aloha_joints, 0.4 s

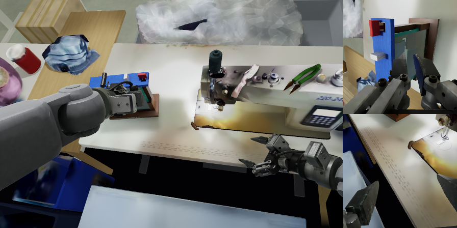R joints -123 -5 71 130 70 -18 -12, 384 -103 151, 40 68 -61, 86 -51 0, 78. L joints 76 62 -40 -120 -70 20 13, 514 261 268, 59 1 -81, -80 -6 -59, 12. Camera 154 -2 870, 44 18 -88, 8 -98 -16
[1.323, 1.075, -0.689, -2.101, -1.219, 0.353, 0.219, 0.14, -2.139, -0.094, 1.242, 2.269, 1.220, -0.321, -0.201, 0.89]

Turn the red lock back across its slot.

[1.264, 1.001, -0.582, -2.170, -1.143, 0.276, 0.259, 0.42, -2.139, -0.094, 1.241, 2.269, 1.220, -0.321, -0.201, 0.89]
